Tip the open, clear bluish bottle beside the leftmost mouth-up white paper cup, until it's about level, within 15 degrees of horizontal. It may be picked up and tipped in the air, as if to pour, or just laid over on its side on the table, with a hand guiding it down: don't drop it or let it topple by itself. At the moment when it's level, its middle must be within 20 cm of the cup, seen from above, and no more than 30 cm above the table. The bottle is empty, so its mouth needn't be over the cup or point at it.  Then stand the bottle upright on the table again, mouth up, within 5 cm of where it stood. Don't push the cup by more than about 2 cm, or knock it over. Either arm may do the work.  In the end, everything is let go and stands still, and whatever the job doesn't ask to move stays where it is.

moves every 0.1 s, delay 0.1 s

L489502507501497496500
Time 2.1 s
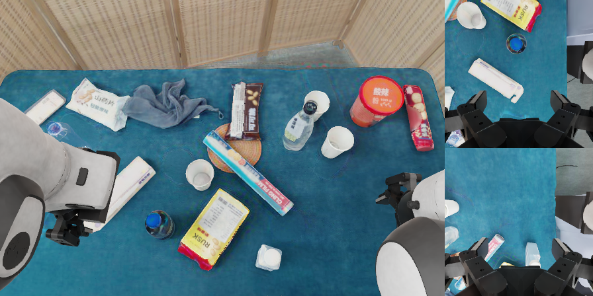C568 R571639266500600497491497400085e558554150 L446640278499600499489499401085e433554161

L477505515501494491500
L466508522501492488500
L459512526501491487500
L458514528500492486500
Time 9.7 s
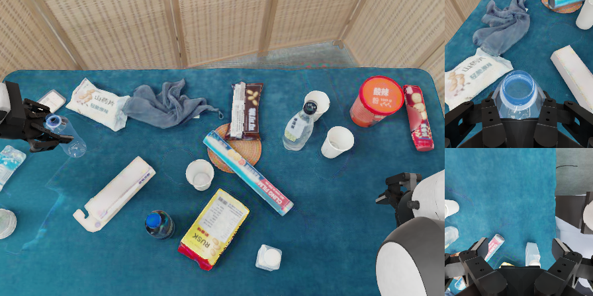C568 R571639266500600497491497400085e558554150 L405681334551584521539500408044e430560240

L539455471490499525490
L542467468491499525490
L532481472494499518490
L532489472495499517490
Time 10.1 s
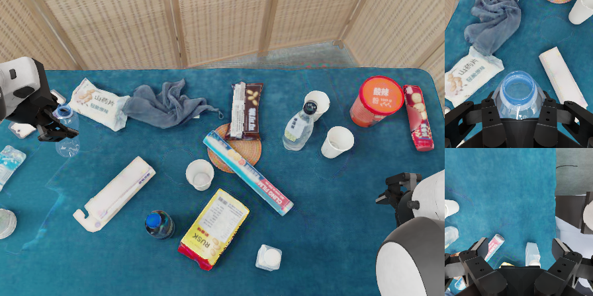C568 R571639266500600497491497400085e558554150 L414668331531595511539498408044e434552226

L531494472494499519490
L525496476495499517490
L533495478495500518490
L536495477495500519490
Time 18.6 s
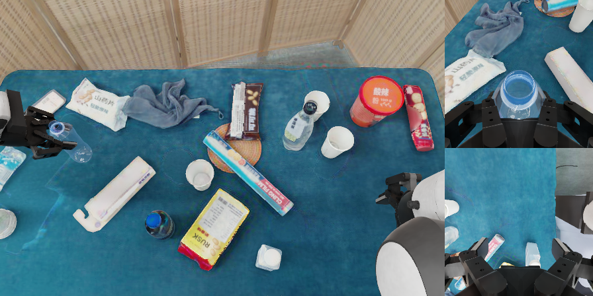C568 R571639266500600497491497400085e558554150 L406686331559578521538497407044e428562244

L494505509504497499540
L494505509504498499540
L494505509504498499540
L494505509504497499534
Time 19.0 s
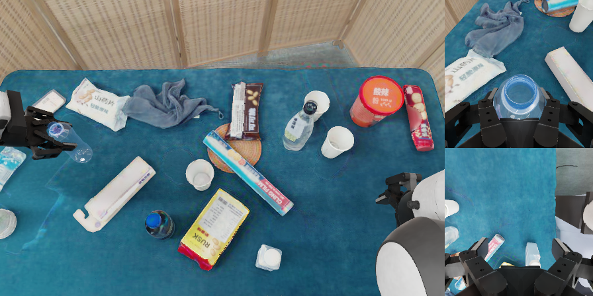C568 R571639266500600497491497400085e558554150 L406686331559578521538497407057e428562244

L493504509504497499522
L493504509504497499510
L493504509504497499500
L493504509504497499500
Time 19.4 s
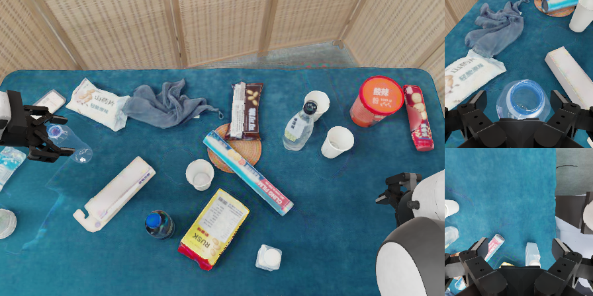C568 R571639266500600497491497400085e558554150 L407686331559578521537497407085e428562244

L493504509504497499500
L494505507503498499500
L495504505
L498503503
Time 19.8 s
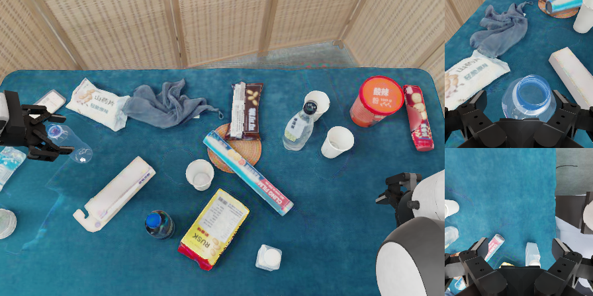C568 R571639266500600497491497400085e558554150 L405687332559577524539499408085e427563245

L500501503
L493490499
L485479495
L475462490
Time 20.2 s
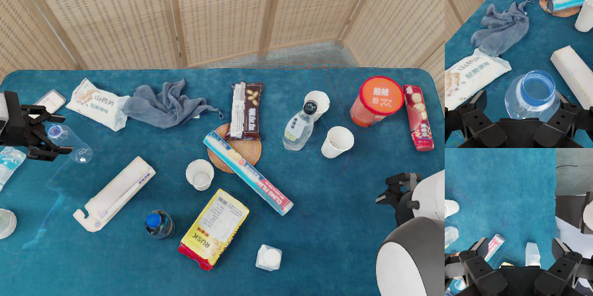C568 R571639266500600497491497400085e558554150 L404687333559577525540500408085e426563245

L469446484
L471431480
L477422480
L488440483
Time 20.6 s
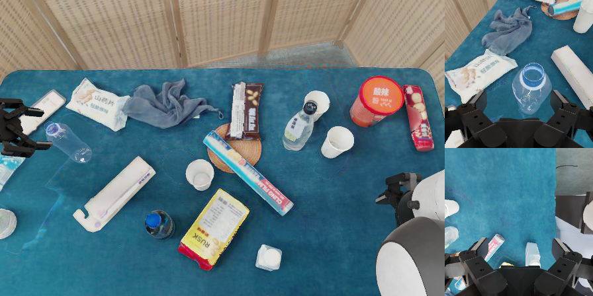C568 R571639266500600497491497400085e558554150 L395675332559576527540502408085e424561241

L498462485
L504484487497500500500
L506498487495501500500
L506503486495501500500
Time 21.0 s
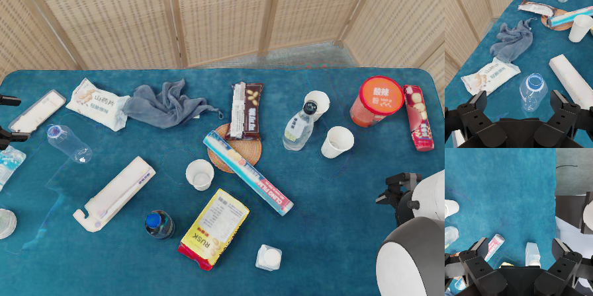C568 R571639266500600497491497400085e558554150 L392662331559575529540504409085e423556234

L505503486495501500500
L505502487495501501500
L505502487495501501500
L505502487495501501500
L505502487495501501500
L505502487495501501500
L505500489496500500500
L505498492
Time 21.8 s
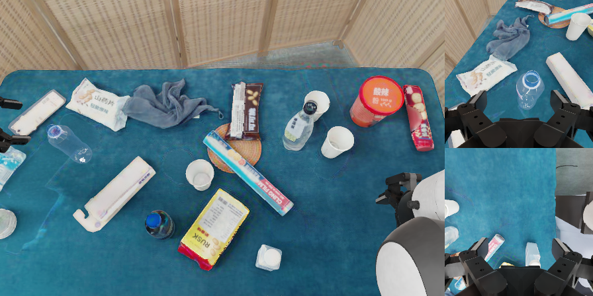C568 R571639266500600497491497400085e558554150 L392663330559576526540501408085e423556234

L504496495
L502495496
L502495496
L501495496
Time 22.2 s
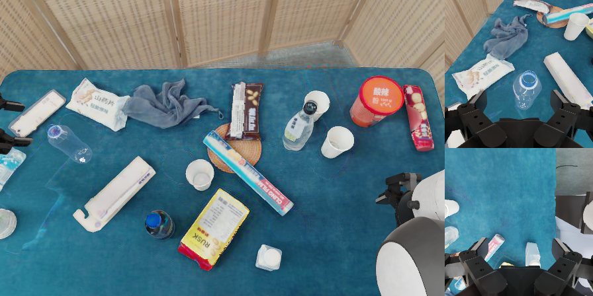C568 R571639266500600497491497400085e558554150 L393664329559577525540500408085e424556234

L501495496
L501496497
L501496497
L501497497
L501497497
L501497497
L501496497
L501496497
L500496497
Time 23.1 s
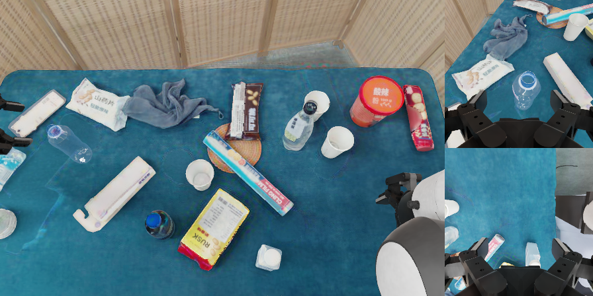C568 R571639266500600497491497400085e558554150 L393664329559577525540500408085e424556233

L500497498
L500498498
L500498498
L500498498
L500498498
L500498498
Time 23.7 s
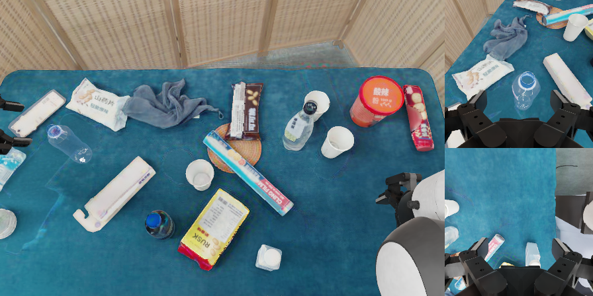C568 R571639266500600497491497400085e558554150 L393663328559577526540500408085e424556233

L500498499
L501499499
hold
hold
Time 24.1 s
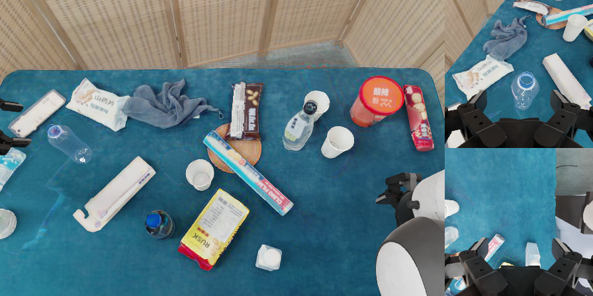C568 R571639266500600497491497400085e558554150 L393663328559576526540500408085e424556232

hold
hold
hold
hold
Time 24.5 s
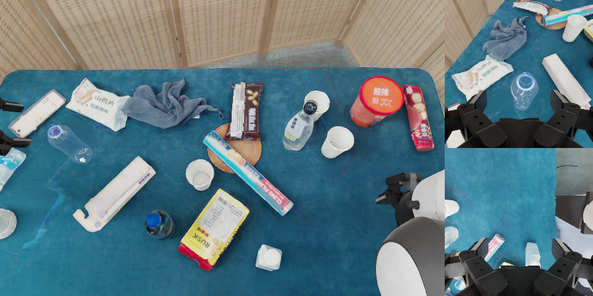C568 R571639266500600497491497400085e558554150 L393663328559576526540500408085e424556232

hold
hold
hold
hold
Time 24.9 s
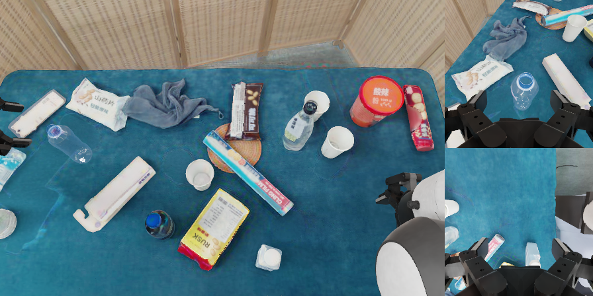C568 R571639266500600497491497400085e558554150 L393663328559576526540500408085e424556232

hold
hold
hold
hold
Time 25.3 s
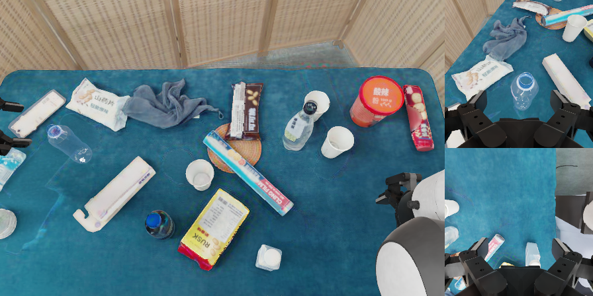C568 R571639266500600497491497400085e558554150 L393663328559576526540500408085e424556232

done
